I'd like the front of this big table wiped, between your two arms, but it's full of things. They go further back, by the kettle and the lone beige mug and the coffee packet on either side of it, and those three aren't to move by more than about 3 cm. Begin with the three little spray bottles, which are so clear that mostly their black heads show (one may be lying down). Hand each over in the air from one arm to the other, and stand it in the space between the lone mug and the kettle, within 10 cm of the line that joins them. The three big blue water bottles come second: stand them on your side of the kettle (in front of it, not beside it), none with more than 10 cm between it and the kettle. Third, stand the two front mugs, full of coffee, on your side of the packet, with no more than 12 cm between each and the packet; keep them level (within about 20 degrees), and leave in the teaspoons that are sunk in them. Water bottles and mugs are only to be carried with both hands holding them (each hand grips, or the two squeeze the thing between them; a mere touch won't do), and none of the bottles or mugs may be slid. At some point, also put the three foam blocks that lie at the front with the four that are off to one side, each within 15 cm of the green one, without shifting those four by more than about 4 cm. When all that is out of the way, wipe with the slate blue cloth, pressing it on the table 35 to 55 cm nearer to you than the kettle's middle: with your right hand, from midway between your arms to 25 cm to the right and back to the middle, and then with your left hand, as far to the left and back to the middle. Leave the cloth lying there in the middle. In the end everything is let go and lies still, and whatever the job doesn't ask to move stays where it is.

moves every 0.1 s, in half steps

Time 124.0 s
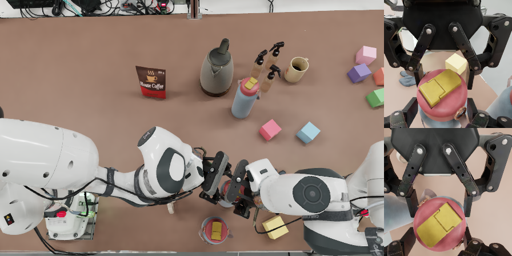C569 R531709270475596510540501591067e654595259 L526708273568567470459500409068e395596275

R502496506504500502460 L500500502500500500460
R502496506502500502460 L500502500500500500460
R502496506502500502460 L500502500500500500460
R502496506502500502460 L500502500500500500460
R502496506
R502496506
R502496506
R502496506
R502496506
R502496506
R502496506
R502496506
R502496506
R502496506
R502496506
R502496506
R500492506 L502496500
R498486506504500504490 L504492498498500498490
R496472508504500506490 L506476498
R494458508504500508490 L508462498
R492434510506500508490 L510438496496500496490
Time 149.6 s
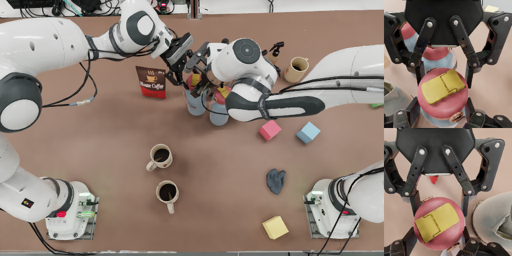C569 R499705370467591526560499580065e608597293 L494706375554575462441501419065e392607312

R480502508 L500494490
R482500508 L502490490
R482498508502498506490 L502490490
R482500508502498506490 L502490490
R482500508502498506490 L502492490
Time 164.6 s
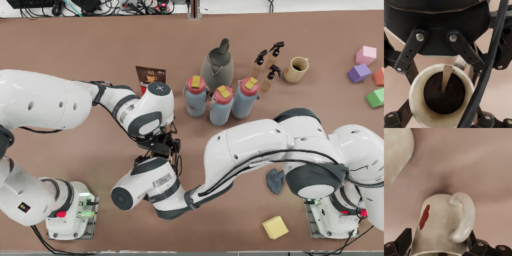C569 R460743309515584551404500529079e559636287 L461741315491595471404499528079e390597290

R494412530506492498490 L490408508496492500490
R484406542504486498490 L478404520496486498490
R467426564504474496490 L462422542498474496490
R455446582502466496490 L449442559498468496490
R457466574502470498490 L453462549498470496490
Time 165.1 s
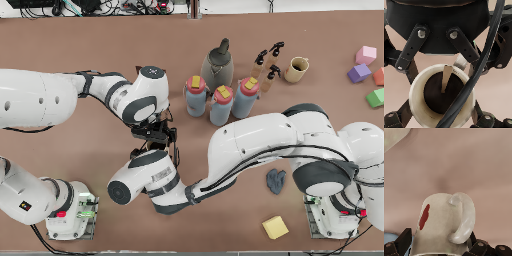C569 R457732316511583555402500520079e561632288 L458731322493595470402499519079e385595286

R451480575500468498490 L447476551498468498490
R445486575500466500490 L441480553498466498490
R447486567502468500490 L446482543498470498490
R443486573502466500490 L439482549500466498490
R439486577502464500490 L437482553500466498490
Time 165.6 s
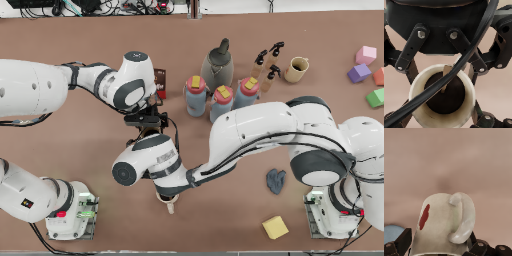C569 R451732328501584555400500502078e562633293 L450731334498595468400499501079e383595288

R443486569502468500490 L444482545500470498490
R437488575502468500490 L439482551500468498490
R433488581504466500490 L435482555500468498490
R439488573504470500490 L441482549502472496490
R435488579504468500490 L439482555502470496490
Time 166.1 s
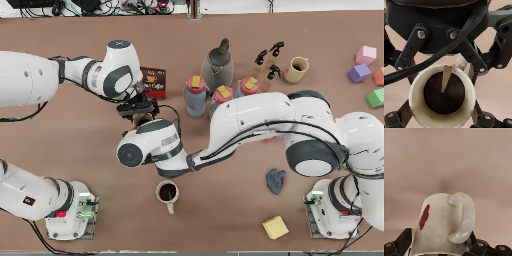C569 R443732339490584554402500482078e563635298 L442731345504595469402498481079e381595290

R433490583502468500490 L437484557500468496490
R437490573502472500490 L443484549500472496490
R435490579502470500490 L441484555500472496490
R433492583502470500490 L441486557500470496490
R435498581502470500490 L443492557498470496490
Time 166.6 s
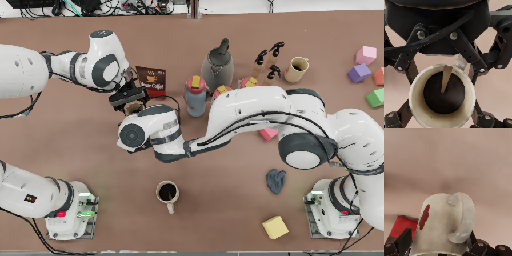C569 R435731351481583552407501464078e562641303 L432730357510595472407499463079e378595292

R437504579502470500490 L445496555498472496490
R447516563500478502490 L458508540498478496490
R457524550500482502490 L470518528496484496490
R468534534500490502490 L480526512496490496490
R474536526500494500490 L488530504496494496490
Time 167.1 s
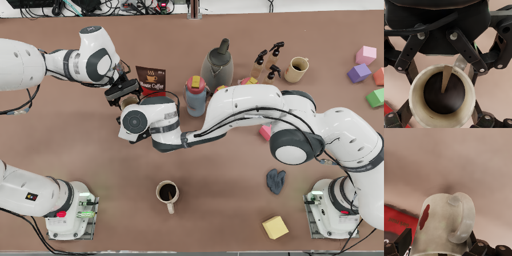C569 R429735359474583549412501453078e561649307 L426734364513596473412499452079e378596296

R478534520 L492526500
R480528518 L494522498
R480522516 L496514496
R482516516 L496510494
R482514516 L496506494
